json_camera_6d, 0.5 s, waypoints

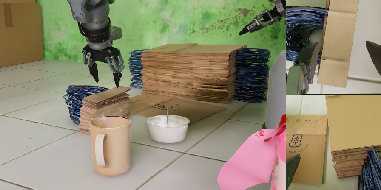R 321 -195 1262, -69 45 56, 54 -20 82, 101. L -94 -35 1056, 8 71 70, 91 24 -34, 60. Camera 341, 0 -97 -23
{"right": {"position": [0.321, -0.195, 1.262], "rotation": [-0.482, -0.870, 0.104, 0.538, -0.200, 0.819], "gripper": 0.101}, "left": {"position": [-0.094, -0.035, 1.056], "rotation": [0.412, -0.664, 0.624, 0.908, 0.241, -0.344], "gripper": 0.060}}

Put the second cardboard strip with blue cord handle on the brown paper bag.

{"right": {"position": [0.321, -0.195, 1.262], "rotation": [-0.482, -0.870, 0.104, 0.538, -0.200, 0.819], "gripper": 0.101}, "left": {"position": [-0.107, -0.021, 1.058], "rotation": [0.520, -0.646, 0.559, 0.837, 0.253, -0.486], "gripper": 0.059}}
